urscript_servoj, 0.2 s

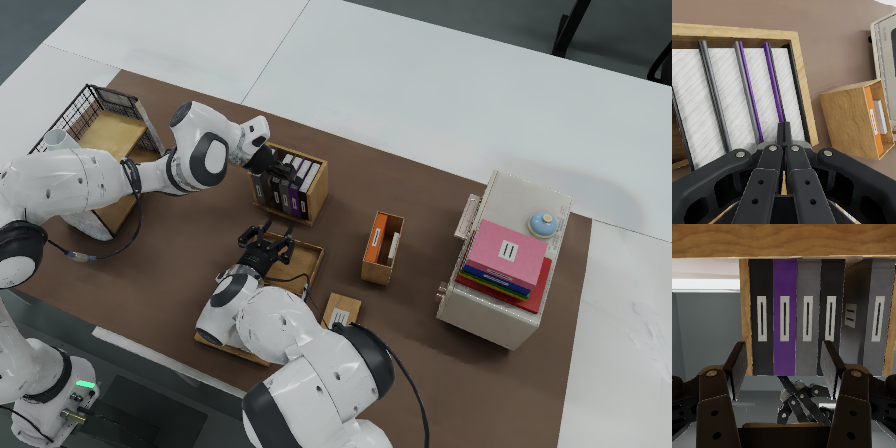R joints 42 21 11 -124 -115 117 -34, 528 29 100, 98 -1 -21, 1 100 0, 57. L joints -30 16 -2 -107 -48 149 15, 636 27 163, 28 -58 -76, -21 -81 54, 1. Camera 5 -341 1189, 46 19 -87, 38 -93 0
servoj([0.7390, 0.3640, 0.1961, -2.1596, -2.0110, 2.0433, -0.5994]) # right
rq_move(88) # right
servoj([-0.5252, 0.2820, -0.0401, -1.8655, -0.8319, 2.6058, 0.2595]) # left
rq_move(252) # left

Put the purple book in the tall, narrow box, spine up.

servoj([0.7387, 0.3641, 0.1961, -2.1572, -2.0100, 2.0443, -0.6009]) # right
servoj([-0.5289, 0.2396, -0.0490, -1.9293, -0.8473, 2.6307, 0.2829]) # left
rq_move(251) # left
